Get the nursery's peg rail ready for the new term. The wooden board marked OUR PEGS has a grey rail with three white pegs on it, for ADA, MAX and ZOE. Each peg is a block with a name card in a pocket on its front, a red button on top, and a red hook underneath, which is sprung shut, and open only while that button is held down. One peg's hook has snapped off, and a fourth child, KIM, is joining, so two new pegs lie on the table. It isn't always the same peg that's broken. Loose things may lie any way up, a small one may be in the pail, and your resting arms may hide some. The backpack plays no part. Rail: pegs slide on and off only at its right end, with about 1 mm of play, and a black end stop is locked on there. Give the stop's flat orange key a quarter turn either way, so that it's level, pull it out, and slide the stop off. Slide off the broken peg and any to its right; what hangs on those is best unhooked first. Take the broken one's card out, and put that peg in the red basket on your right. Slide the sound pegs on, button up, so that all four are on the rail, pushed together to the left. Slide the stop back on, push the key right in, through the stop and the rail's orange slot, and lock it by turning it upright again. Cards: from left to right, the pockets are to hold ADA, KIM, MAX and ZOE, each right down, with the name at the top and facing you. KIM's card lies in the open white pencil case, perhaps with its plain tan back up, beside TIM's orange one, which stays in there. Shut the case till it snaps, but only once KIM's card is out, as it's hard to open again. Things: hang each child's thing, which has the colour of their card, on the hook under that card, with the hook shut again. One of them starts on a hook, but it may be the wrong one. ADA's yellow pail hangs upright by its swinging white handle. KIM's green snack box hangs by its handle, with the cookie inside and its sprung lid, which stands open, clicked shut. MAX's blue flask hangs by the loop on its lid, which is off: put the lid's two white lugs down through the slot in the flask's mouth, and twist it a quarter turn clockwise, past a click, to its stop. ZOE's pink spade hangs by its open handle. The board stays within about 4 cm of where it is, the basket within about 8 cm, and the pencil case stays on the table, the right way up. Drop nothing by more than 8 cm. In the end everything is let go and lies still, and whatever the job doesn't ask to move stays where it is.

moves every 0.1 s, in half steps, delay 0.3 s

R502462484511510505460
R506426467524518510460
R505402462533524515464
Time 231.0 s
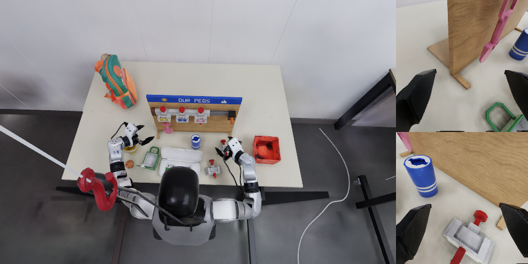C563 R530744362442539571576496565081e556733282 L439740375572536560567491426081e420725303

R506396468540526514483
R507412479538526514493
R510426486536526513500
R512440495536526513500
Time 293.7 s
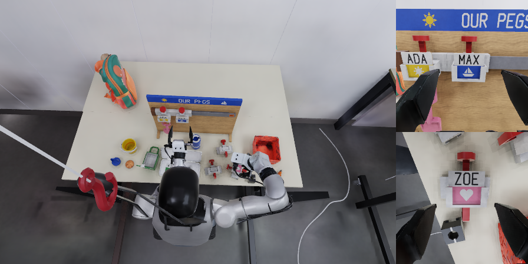C563 R552751331476597508530500595068e565682286 L481708366503478597600499497072e456745293

L499500527
L498498522
L499498520
L499498520
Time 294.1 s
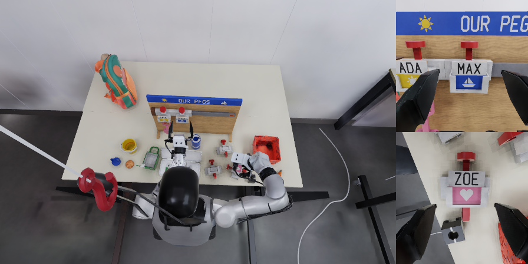C563 R552751331476597508530500595068e565682286 L481707371503477597600500497072e457743297

L499496518
L499496518
L501498513
L500500508
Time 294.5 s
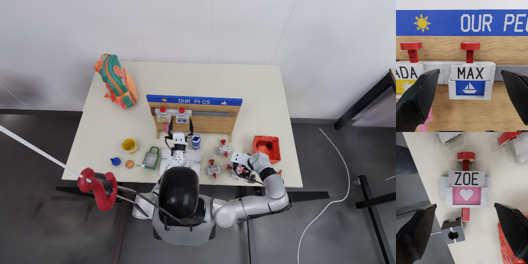C563 R552751331476597508530500595068e565682286 L481706374503477597600500497072e457743299

L501498504
L499498504500500498460
L500498502500500498460
L500498502500500498460
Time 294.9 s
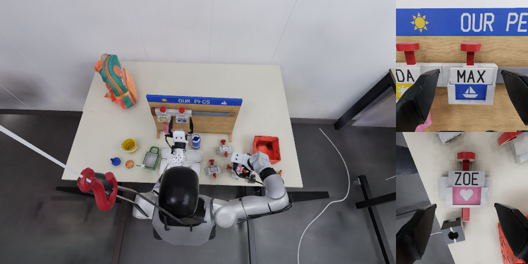C563 R552751331476597508530500595068e565682286 L481706376503478597600500497072e457742300

L500498502500500500460
L500498502500500500460
L500500500500500500460
hold
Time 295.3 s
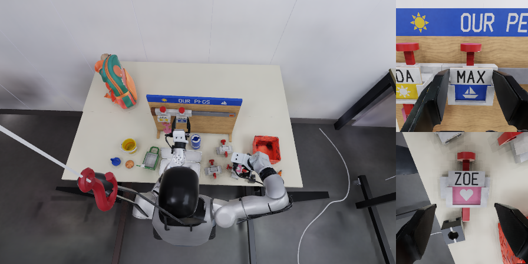C563 R552751331476597508530500595068e565682286 L481706376503478597600499497047e457742300

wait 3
L500486500
L500472498
L498460491
L498454485
L497470479
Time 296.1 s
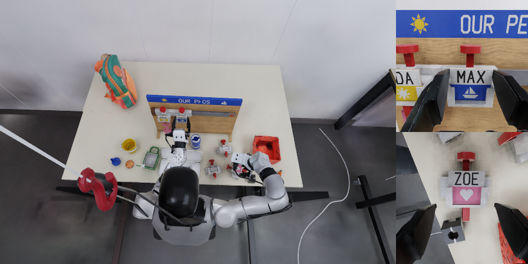C563 R552751331476597508530500595068e565682286 L482705376503478598600500497047e458741301

L498484477
L498490477
L501494480
L501496482
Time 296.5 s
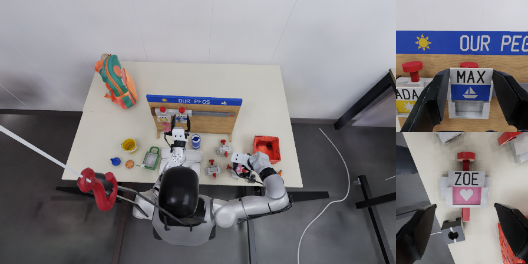C563 R552751331476597508530500595068e565682286 L481698373503477597600499497047e459740303

L498496483
Re500500500 L499498489e498500500
L499498489
L501500490
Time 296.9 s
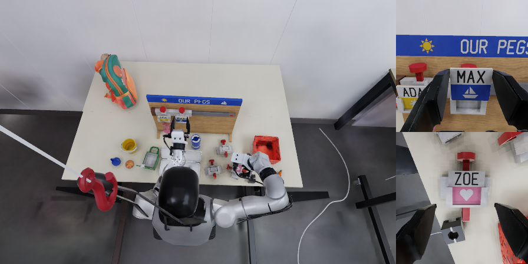C563 R552751331476597508530500595068e565682286 L481697370504477597600499496047e460740303

L502498490
L503500495
L502502499
hold
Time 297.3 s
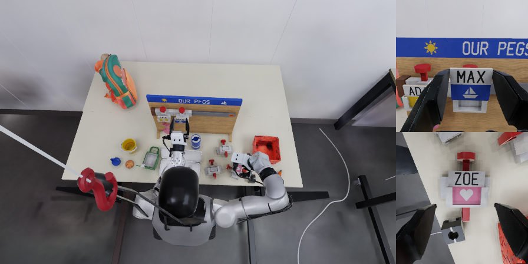C563 R552751331476597508530500595068e565682286 L480696368503477597600499497047e460740303

hold
L471504499500494500490
L440506499500488500490
L417506502500484500490
L439502503500488500490
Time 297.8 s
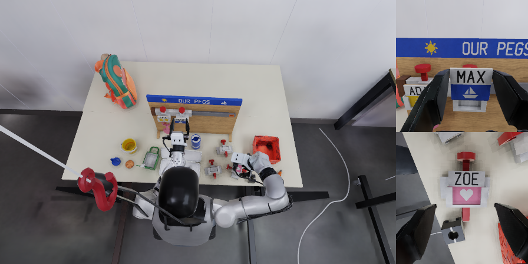C563 R552751331476597508530500595068e565682286 L480696368502477597600499497047e459740303

L440502501500488500490
L429506503498484500490
L413508503498480500490
L438504501500486500490
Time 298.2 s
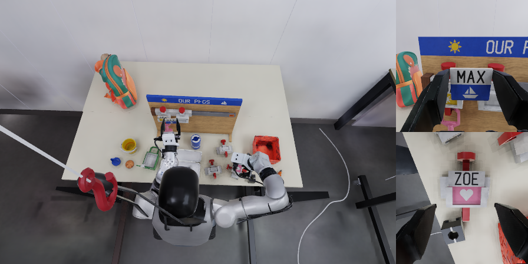C563 R552751331476597508530500595068e565682286 L469697368495477597600499505047e454742301

L438504501500488500490
L430504501500486500490
L411504500500482500490
L438502501502486499490
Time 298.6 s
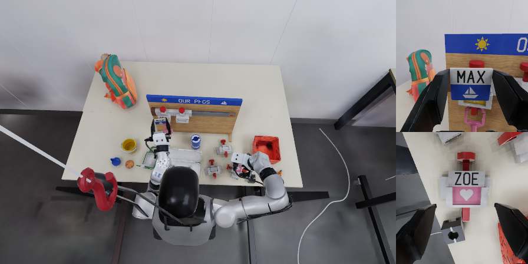C563 R552751331476597508530500595068e565682286 L457698368486478597599500514047e451742300

L436500500502486499490
L429502503502484500490
L417506502500482502490
L438504501500488500490
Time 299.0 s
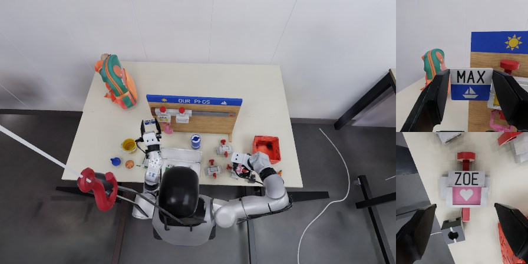C563 R552751331476597508530500595068e565682286 L445699368478478595597499523047e447743298

L446504501500490500490
L452504500500490500490
L451504500500488500490
L459502500500492500490
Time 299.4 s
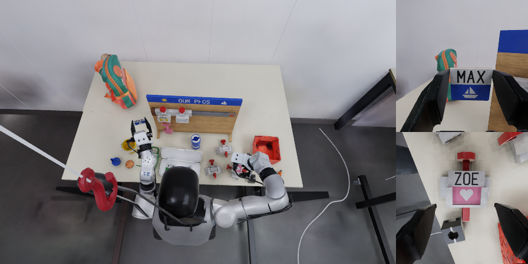C563 R552751331476597508530500595068e565682286 L434700369470478593595499530047e444743297

L465502499500492502490
L471502499500494502490
L477500500
L477500500500496502490
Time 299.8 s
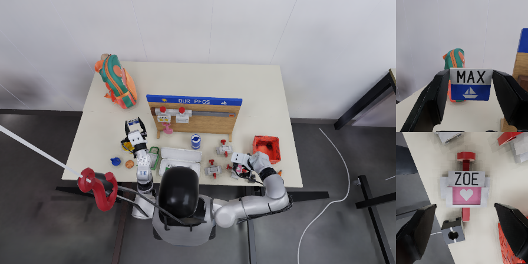C563 R552751331476597508530500595068e565682286 L427700369465478591594499535047e443743296

L477500500500496502490
L478500498501494502490
L484500498
L490500499
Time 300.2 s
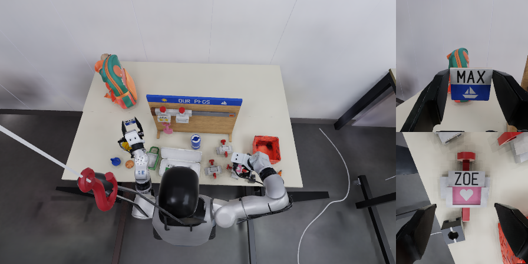C563 R552751331476597508530500595068e565682286 L424700369464478591593499537047e442743296

L492498498
L492498498
L494498499
L494498499
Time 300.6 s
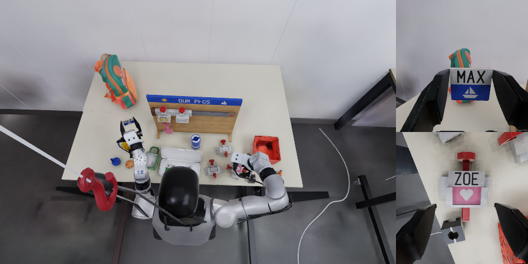C563 R552751331476597508530500595068e565682286 L423701369463478590593499538047e441743296

L496498499
hold
hold
hold
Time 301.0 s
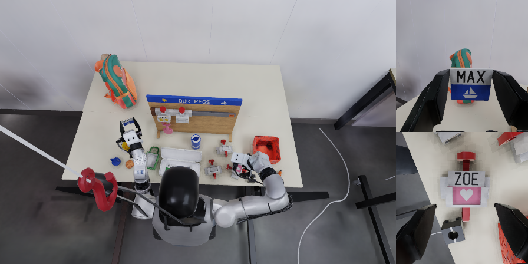C563 R552751331476597508530500595068e565682286 L422700369462477590592499539047e441743296

hold
R500498502502502500500e500500498
R500492508510506502500e505502489
R498484514519512505500e511506474
R497478520526518511500e514514462
R491472527533520515500e516522454
R480460538543522519500e516534453
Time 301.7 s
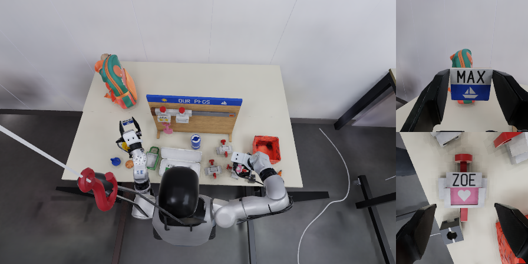C563 R552749332474596514533495594068e566683283 L422700369462477590592499539047e441743296

R464454543547522526500e517550451
R455464532544522532500e515568456
R441466530541518535500e508578467
R428454533544514538500e503588480
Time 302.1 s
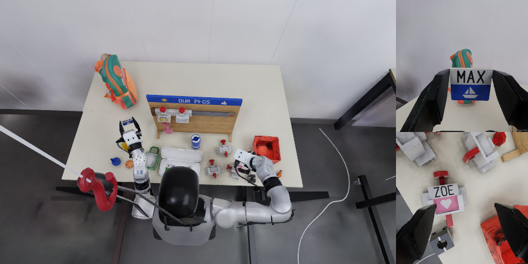C563 R551742338469587539546477586068e569688276 L422700369462477590592499539047e441743296

R413442534544506540500e495590497
R406436528542500539500e489590510
R402428521540496539500e481584524
R404428513536494536500e478576531
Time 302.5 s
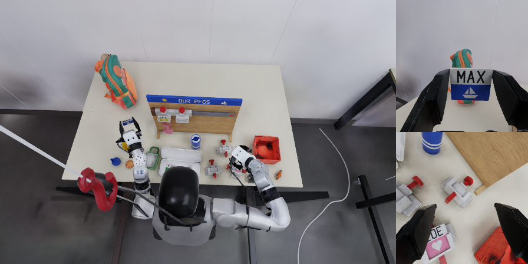C563 R539731347456557569564466568068e570705271 L422700369462477590592499539047e441743296

R411432502531492531500e475564535
R422440497527490523500e477548535
R438454491520490518500e480534528
R459472492512492509500e487520517
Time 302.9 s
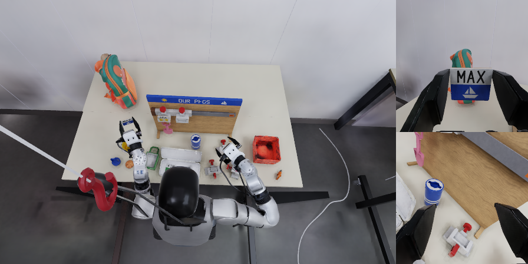C563 R523717352445525580572466561068e566719275 L422700369462477590592499539047e441743296

R475488492505494503500e494508509
R487500495
R489502493
R491502494
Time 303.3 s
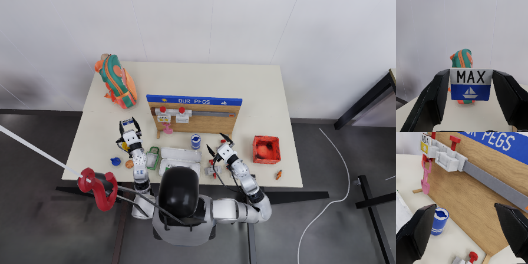C563 R516710351441513580573466559068e563724279 L422700369462477590592499539047e441743296

R491500494
R491500494
R493500496
R496500499
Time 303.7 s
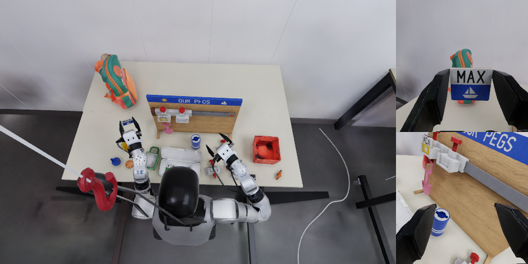C563 R516710351441513579573467560068e563725279 L422700369462477590592499539047e441743296

hold
hold
hold
R500498502500502500500e499502504
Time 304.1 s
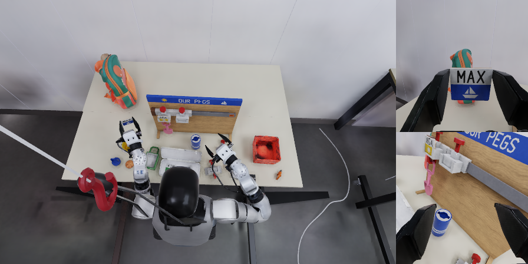C563 R515711351440513579572467561068e563725279 L422700369462477590592499539047e441743296

R494498509502506507500e494510509
R487500517503512513500e485520517
R478500523503514521500e475528527
R469496525502516523500e468532537
R463498526500518525500e461534542
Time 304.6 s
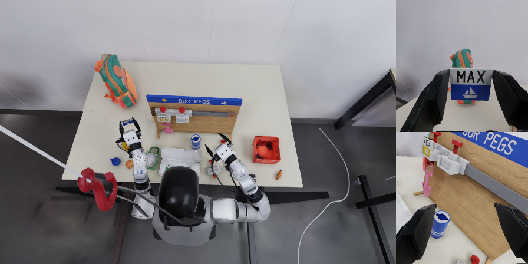C563 R514710352442510581575468558068e562726281 L422700369462477590592499539047e441743296

R454498519500516523500e455532546
R446498511498514522500e454528544
R443496504500512516500e454522542
R447494499501508513500e457516539
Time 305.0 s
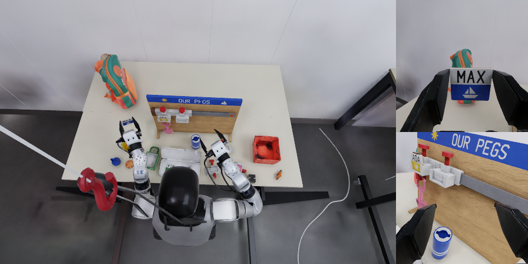C563 R508708357450499587585480549068e556731288 L422700369462477590592499539047e441743296

R454496495499504510500e464512528
R470496495500502506500e477508517
R483498496e487504509
R491500496
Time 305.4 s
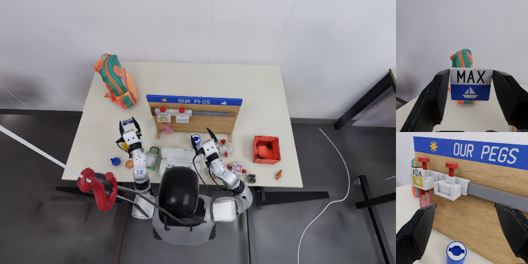C563 R500707358456494590589488543068e549735294 L422700369462477590592499539047e441743296

R495496497
R495496497
R495496497
R495496497
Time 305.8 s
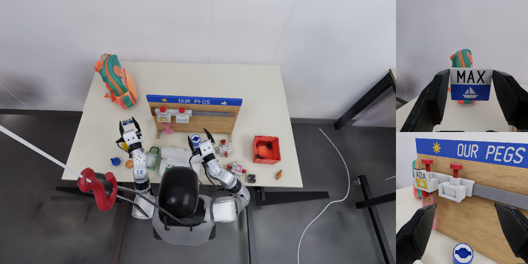C563 R498707357457494590590489543068e547735296 L422700369462477590592499539047e441743296

R497496497
hold
hold
hold
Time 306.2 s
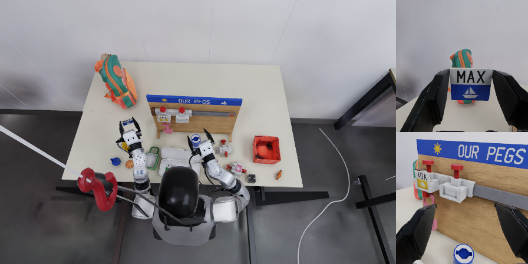C563 R498706357456493590590489543068e547735296 L422700369462477590592499539047e441743296

hold
R502500507500504502500e495502503
R506502524496512507500e479506511
R509508546491526512500e457510522
R509520564484536514500e434512531
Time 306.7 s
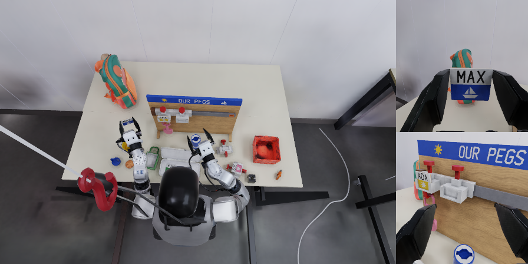C563 R498706357457493590590489543068e545736297 L422700369462477590592499539047e441743296

R497532567480542514500e417508535
R482538562475542510500e405502534
R463538548474540504500e397492532
R448532528474536497500e397482525
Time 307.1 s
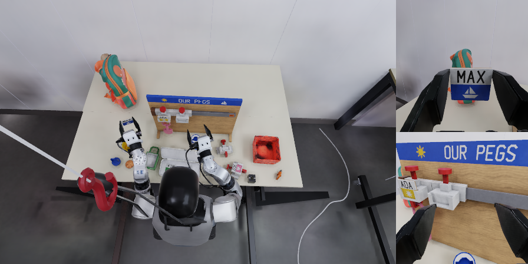C563 R498707366474495596597501526068e535737301 L422700369462477590592499539047e441743296

R438524509478530490500e403476517
R437514494483522485500e416474507
R446506486489516485500e434478500
R462500488495510486500e459484500
